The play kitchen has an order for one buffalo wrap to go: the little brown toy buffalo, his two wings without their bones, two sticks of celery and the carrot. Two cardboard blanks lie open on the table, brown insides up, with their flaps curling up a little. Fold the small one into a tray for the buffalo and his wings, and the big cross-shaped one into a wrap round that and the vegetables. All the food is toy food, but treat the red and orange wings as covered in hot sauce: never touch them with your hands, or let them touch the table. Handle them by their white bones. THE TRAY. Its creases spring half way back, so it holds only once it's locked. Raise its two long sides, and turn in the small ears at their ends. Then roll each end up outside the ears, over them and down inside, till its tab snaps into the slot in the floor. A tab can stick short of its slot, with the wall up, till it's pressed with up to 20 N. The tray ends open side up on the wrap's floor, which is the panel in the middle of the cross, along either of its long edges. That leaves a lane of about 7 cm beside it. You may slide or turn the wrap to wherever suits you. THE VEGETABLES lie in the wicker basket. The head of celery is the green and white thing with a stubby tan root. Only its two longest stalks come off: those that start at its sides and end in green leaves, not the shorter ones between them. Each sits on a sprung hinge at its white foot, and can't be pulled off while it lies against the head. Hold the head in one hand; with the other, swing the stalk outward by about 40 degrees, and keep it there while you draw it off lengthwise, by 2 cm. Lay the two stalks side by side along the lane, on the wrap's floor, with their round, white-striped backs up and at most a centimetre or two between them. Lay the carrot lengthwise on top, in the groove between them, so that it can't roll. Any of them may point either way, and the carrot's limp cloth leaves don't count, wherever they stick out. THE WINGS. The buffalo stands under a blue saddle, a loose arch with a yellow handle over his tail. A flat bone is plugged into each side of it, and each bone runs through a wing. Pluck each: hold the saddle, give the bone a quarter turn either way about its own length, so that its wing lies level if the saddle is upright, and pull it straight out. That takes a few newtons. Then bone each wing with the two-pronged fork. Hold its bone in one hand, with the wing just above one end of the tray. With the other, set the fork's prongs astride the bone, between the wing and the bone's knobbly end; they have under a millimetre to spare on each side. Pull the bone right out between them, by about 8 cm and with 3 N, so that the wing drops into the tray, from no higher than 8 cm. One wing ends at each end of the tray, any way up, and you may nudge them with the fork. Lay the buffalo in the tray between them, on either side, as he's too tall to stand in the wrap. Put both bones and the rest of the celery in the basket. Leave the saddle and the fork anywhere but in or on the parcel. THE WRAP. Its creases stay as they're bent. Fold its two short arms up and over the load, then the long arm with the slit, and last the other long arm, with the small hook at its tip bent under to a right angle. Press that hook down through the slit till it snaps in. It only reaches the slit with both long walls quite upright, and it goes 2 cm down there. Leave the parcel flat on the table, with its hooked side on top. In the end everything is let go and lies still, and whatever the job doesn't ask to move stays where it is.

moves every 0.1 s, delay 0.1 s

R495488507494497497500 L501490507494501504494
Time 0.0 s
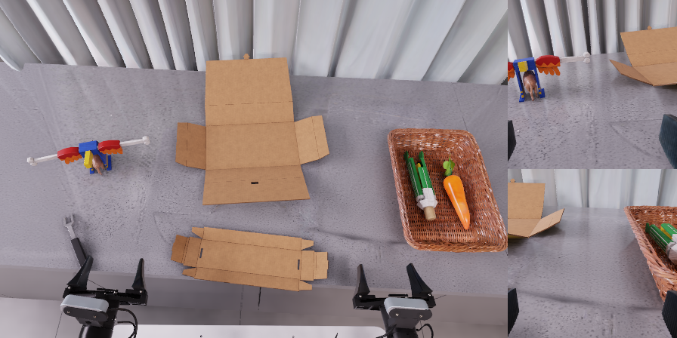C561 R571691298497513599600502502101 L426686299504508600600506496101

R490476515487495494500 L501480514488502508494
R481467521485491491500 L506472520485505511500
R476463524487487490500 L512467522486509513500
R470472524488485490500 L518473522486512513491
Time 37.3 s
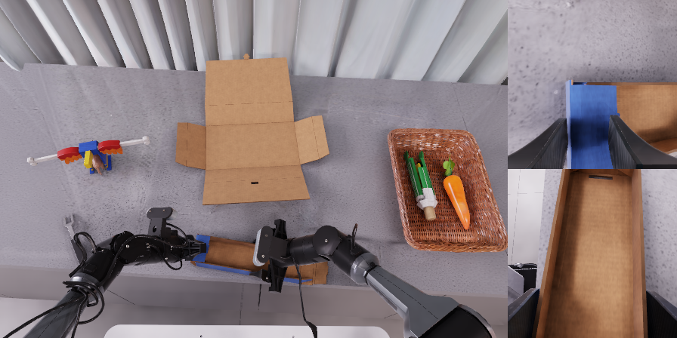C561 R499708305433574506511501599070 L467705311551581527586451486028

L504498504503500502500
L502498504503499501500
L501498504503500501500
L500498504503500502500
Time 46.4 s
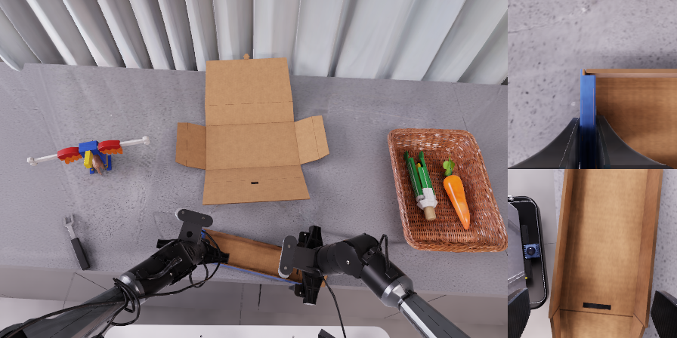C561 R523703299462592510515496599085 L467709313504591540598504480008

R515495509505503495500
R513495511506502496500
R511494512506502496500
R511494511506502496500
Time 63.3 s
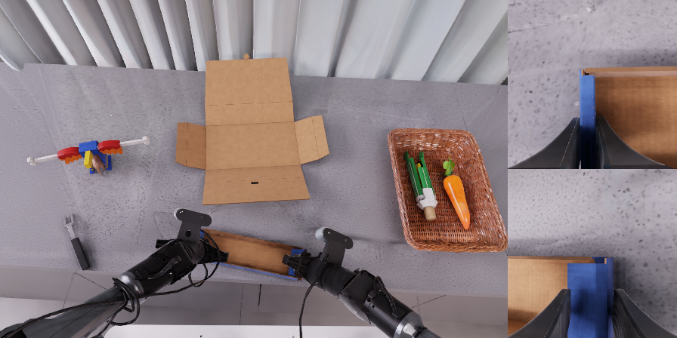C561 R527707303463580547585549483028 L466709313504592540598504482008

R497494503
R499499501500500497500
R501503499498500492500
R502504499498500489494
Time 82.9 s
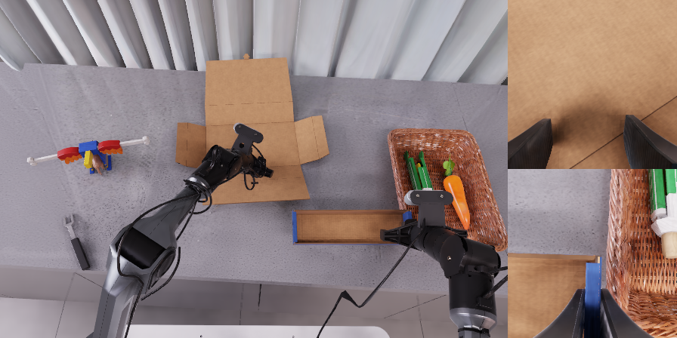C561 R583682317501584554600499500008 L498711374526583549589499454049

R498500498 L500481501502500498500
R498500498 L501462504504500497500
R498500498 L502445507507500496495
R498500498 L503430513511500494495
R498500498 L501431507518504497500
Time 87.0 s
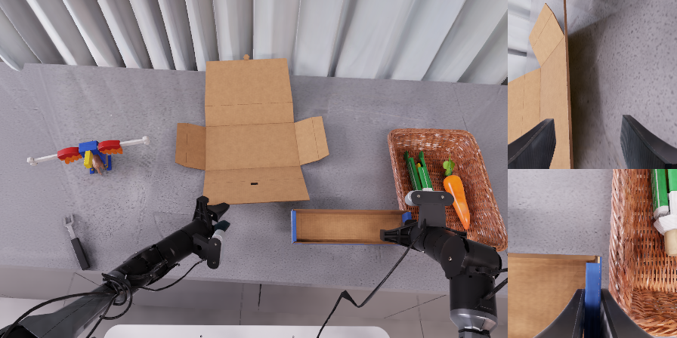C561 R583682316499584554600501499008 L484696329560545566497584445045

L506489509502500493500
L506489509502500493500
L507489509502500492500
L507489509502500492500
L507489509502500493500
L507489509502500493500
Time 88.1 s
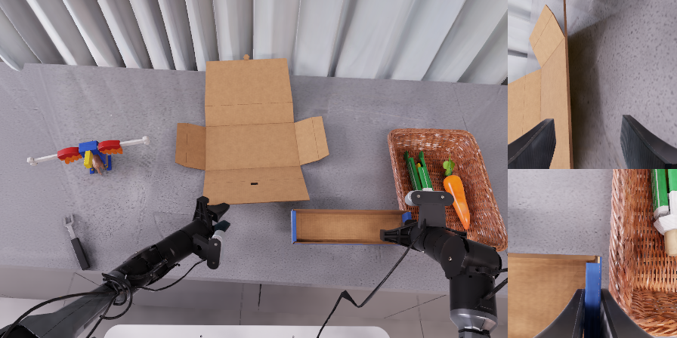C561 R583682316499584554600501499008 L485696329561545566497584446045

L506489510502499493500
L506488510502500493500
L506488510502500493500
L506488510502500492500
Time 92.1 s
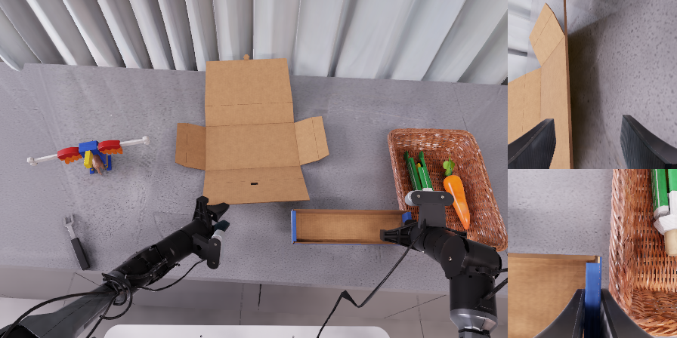C561 R583682316499584554600501499008 L484696329560545566498584446045

L507489509501500492500
L507488509501500493500
L507488509502500493500
L507488509502500493500
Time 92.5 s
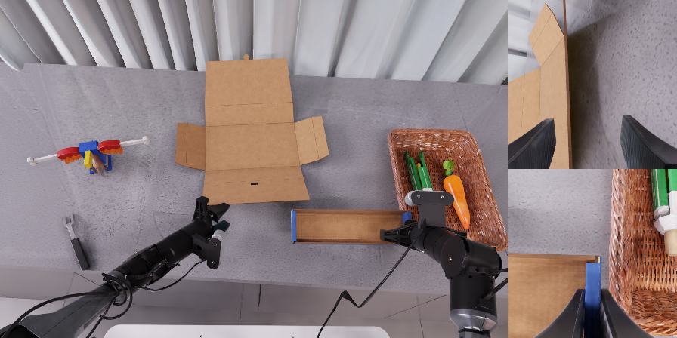C561 R583682316499584554600501499008 L484696329560545566498584445045

L507488510502500493500
L507488510502499493500
L507488510502499493500
L506488510502499493500
L506489510502500493500
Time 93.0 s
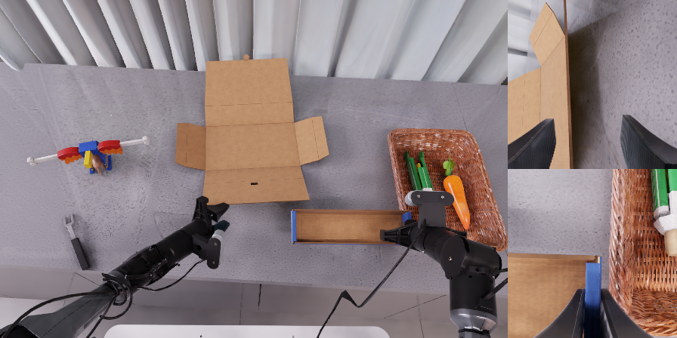C561 R583682316499584554600501499008 L484696329560545566498584445045

L506489510502500493500
L506489509502500493500
L507488509502500493500
L508489509502500493500
L507489509502500493500
L506488509502500493500
L506489509501500493500
L507489509501500493500
L507489509502500493500
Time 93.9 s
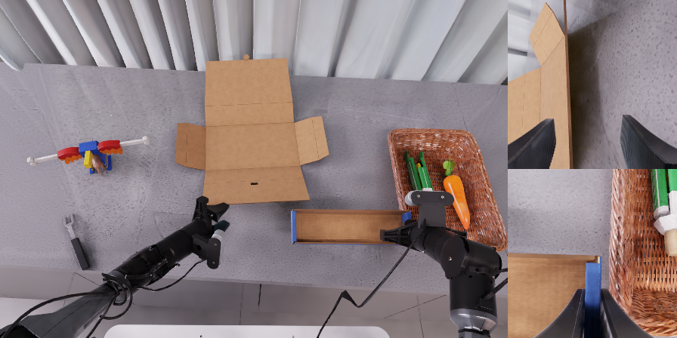C561 R583682316499584554600501499008 L484696329560545566498584445045

L507488509502500493500
L507488510502500493500
L506488510502499493500
L506488510502499493500
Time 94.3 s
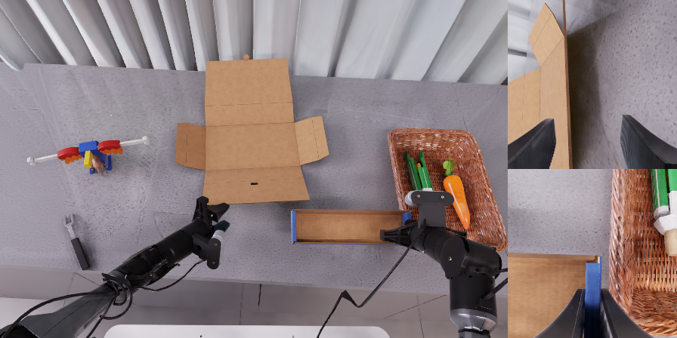C561 R583682316499584554600501499008 L484696329560545566497584445045

L506488510502500493500
L506488510502500493500
L507489510501500492500
L507488509502500492500
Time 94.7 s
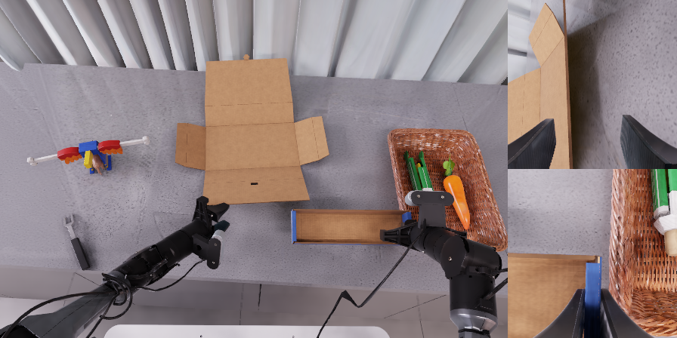C561 R583682316499584554600501499008 L484696329560545566497584445045

L507488509502500492500
L507488509502500493500
L507488509502500493500
L507488509502500493500
L507488510502500493500
L507488510502500493500
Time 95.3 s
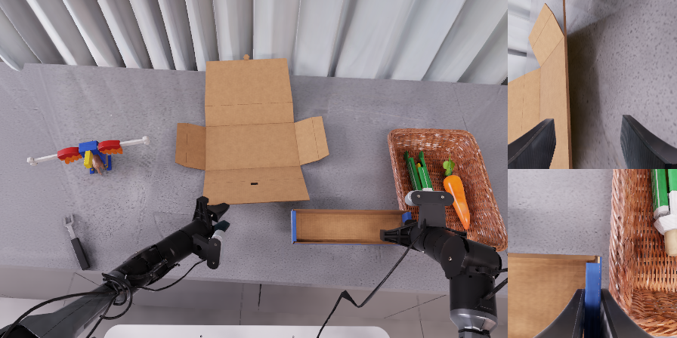C561 R583682316499584554600501499008 L484696329560545566498584445045

L507488509502500493500
L506487509502500493500
L506487509502500493500
L510485513503499492500
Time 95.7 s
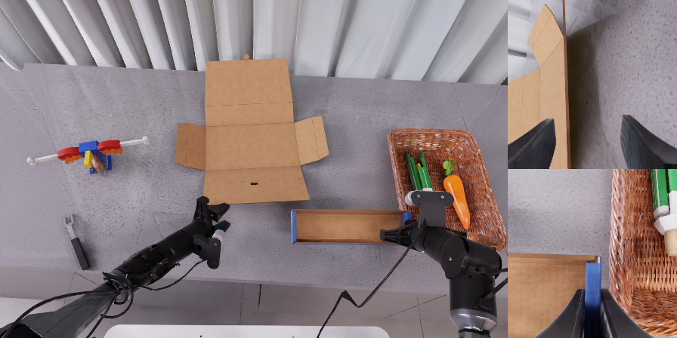C561 R583682316499584554600501499008 L485696329561545566498583445045

L515483518503500491500
L519481521504500490500
L520480522504500489500
L516482517504500490500
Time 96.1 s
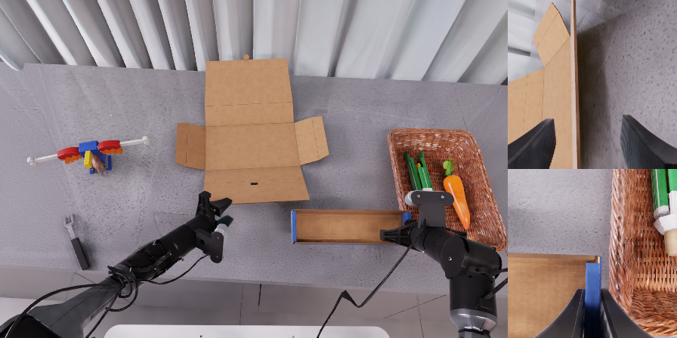C561 R583682316499584554600501499008 L487696333561543567501584445045

L516484515504500492491
L516485515504500492491
L516486515505501493495
L513485513505501493500
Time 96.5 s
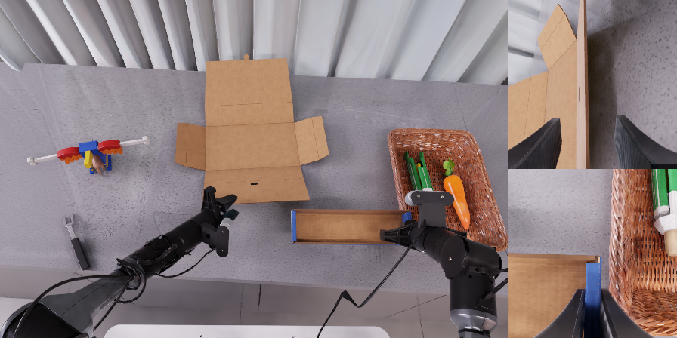C561 R583682316499584554600501499008 L489696336562541567504583445037

L512485512505501493500
L513485512504501493500
L513485513504500493500
L514485513504500493500
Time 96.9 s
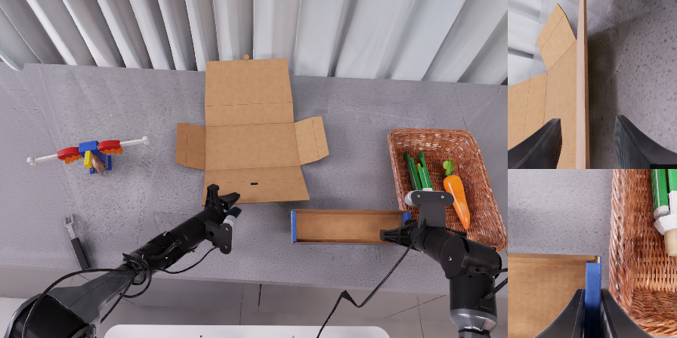C561 R583682316499584554600501499008 L491697338562541567504584445036

L512485512504500494500
L510484510505501494500
L508484508505501494500
L507483507504501494463
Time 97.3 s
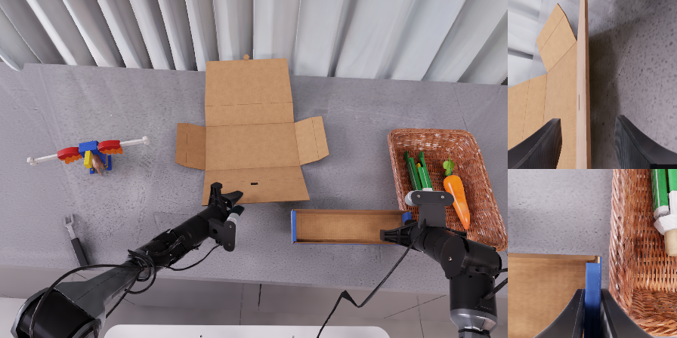C561 R583682316499584554600501499008 L493698339562541567504584445036

L507482508504500493463
L507482508504500493479
L507483507504500493500
L506487505503500495500
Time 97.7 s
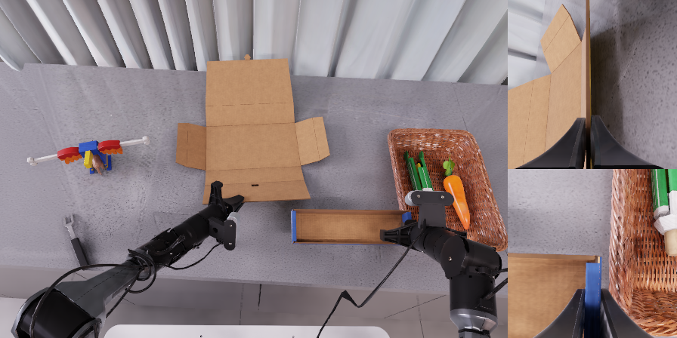C561 R583682316499584554600501499008 L493697340562540567504584446003

L506487506503501495500
L505487506503501495500
L505487506503500495498
L506487506504500495498
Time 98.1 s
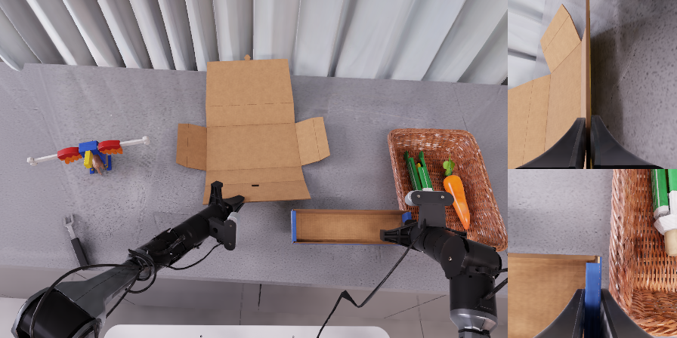C561 R583682316499584554600501499008 L493697339562540567505584446003

L505487506504500495498
L505487506504501495498
L505487506503501495498
L505487506503500495498
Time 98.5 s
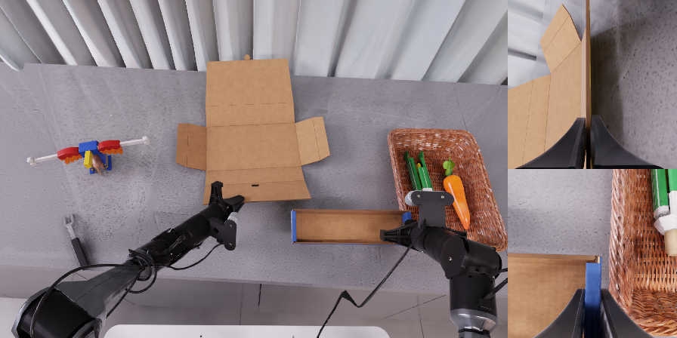C561 R583682316499584554600501499008 L493697339562540567505584446003

L506487506503501495498
L505487506504501495498
L505487506504500495498
L505486506504500495498
L505487506504501495498
L505487506503501495498
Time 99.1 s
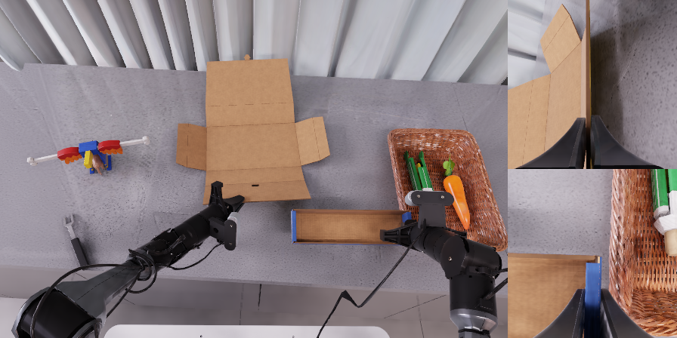C561 R583682316499584554600501499008 L493697340562540567505584446003

L505487506503501495498
L505487506504501495498
L505487506504500495498
L505487506504501495498
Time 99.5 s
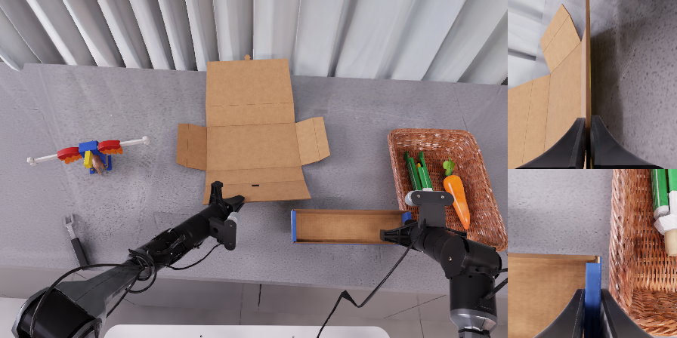C561 R583682316499584554600501499008 L493697340562540567505584446003

L505487506504501495498
L505487506503500495498
L505487505503501495498
L505487506504501495498
L505486506504500495498
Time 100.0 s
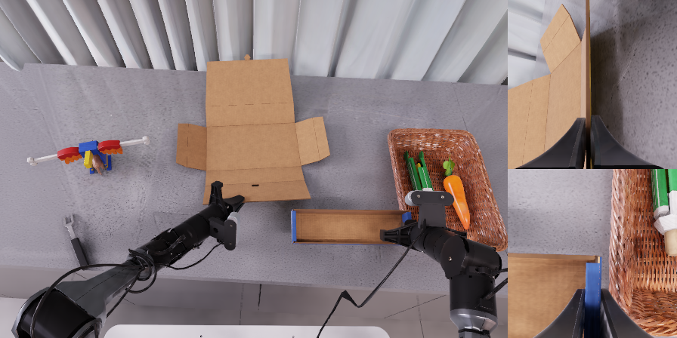C561 R583682316499584554600501499008 L493697340562540567505584446003

L505487506504501495498
L505487506504501495498
L505487506503500495498
L505486505504501495498
L505487500504501495498
L504488494504501495498
L504489486504501495498
L504490481504502495498
L503490477504502495498
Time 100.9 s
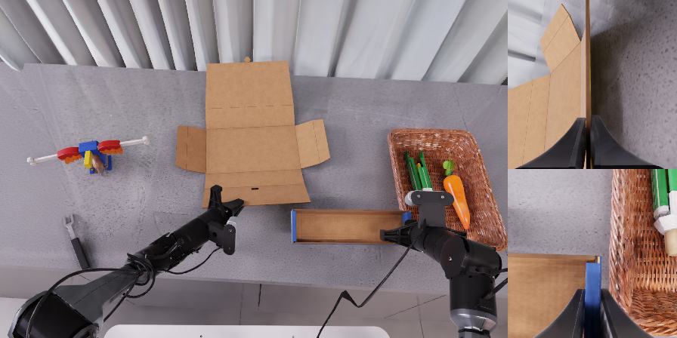C561 R583682316499584554600501499008 L493697336563540567505584446003

L503490475504502495498
L503490473504502495498
L503491472505502495498
L502491471505501496498
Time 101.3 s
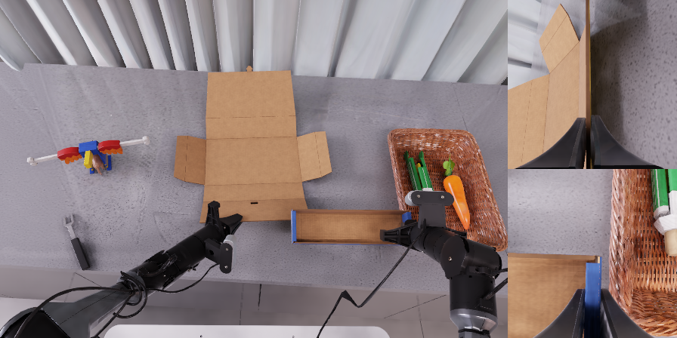C561 R583682316499584554600501499008 L492698326564539566503584446003

L502491470505501496498
L501491472505501496498
L502491476505501496498
L502491481505501496498
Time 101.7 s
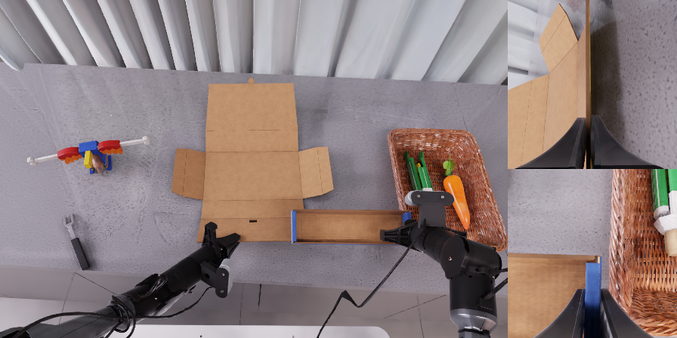C561 R583682316499584554600501499008 L491698314565539565502585447003

L502490485505500497498
L503490489505500497498
L503490493505500497498
L503490496505500497498
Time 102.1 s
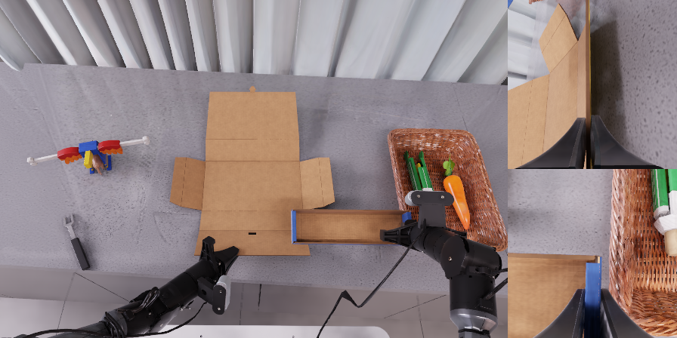C561 R583682316499584554600501499008 L491699307566539564501585448003

L503491497505500497498
L503491497505500497498
L503491497505500497498
L504491498505499497498
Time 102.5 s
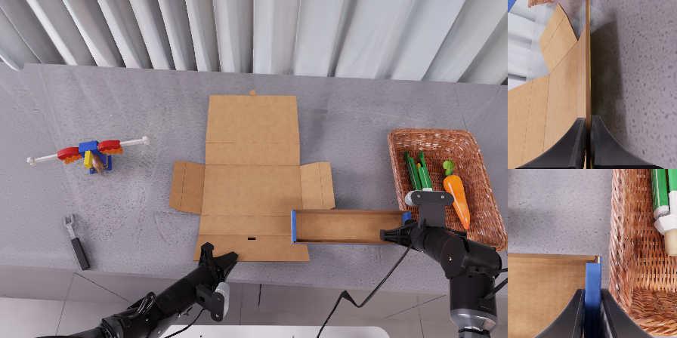C561 R583682316499584554600501499008 L490699304567538564501585448003

L504490501505499497498
L504490504505499497498
L503490506504499497498
L503490506504499497498
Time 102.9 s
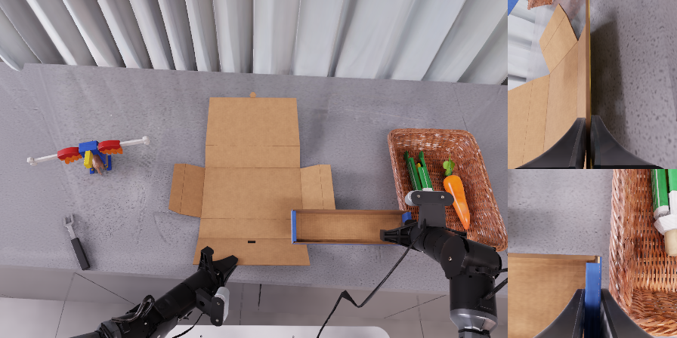C561 R583682316499584554600501499008 L490699303567538564501585448003

L504490506504499497498
L504490506504499497498
L504490506505500497498
L504490507505500497498
L504490507504499497498
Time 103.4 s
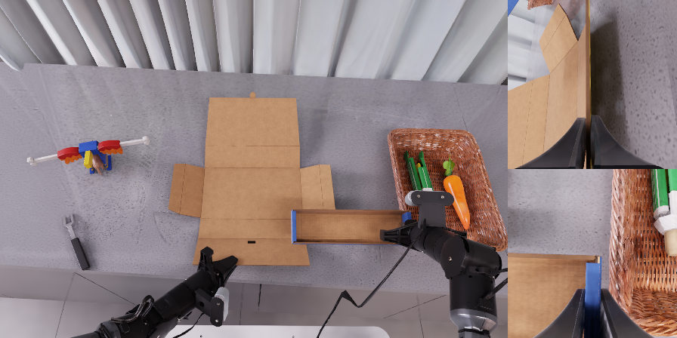C561 R583682316499584554600501499008 L490699302567538564501585448003

L504490507504499497498
L504490507504499497498
L504490507504499497498
L504490507504499497498
L504490507504499497498
L504490507504499497498
L504490507504499497498
L504490507504499497498
L503491506504499497498
L503492505503500498498
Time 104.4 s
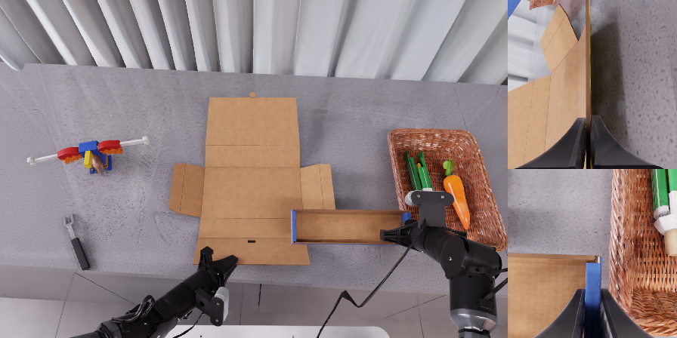C561 R583682316499584554600501499008 L490698303567537565502586449003

L503493504503500498498
L504494503
L504494503
L503494503
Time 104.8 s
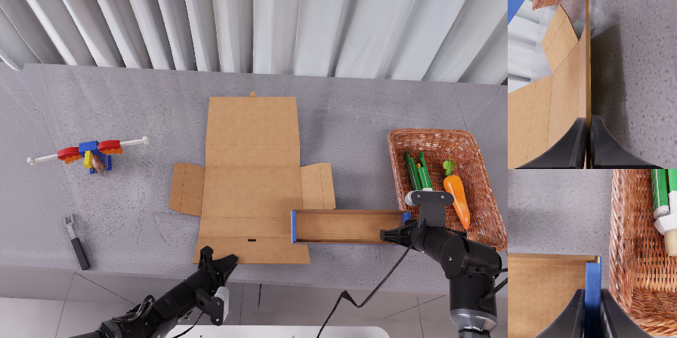C561 R583682316499584554600501499008 L490698303567536565502586450003

L503494503
L503494503
L503494503502500499535
L503494503502500499535
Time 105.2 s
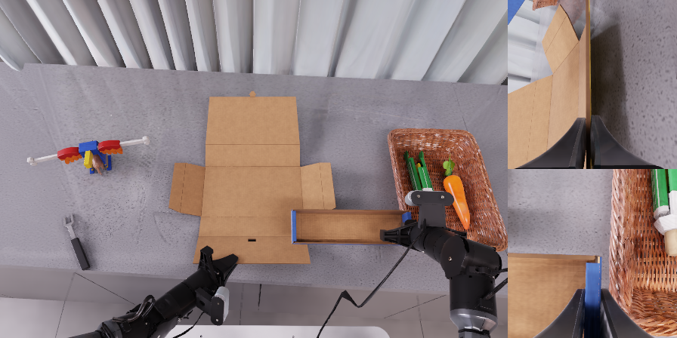C561 R583682316499584554600501499008 L490698303567536565502586450007

L502494503502500499524
L502495503501500499505
L502496503
L502496502
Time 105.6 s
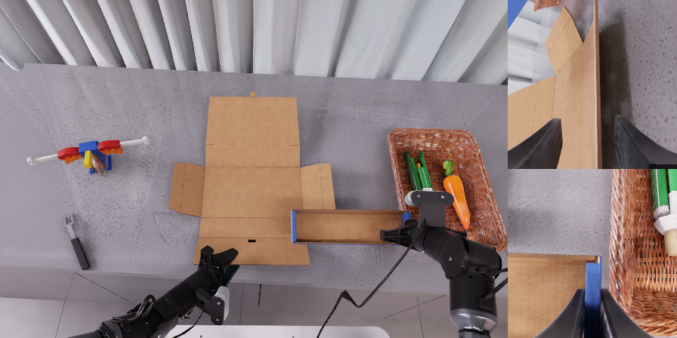C561 R583682316499584554600501499008 L491698303567536565502587450036

L502496502
L499493494
L495489487500499500500
L491488480
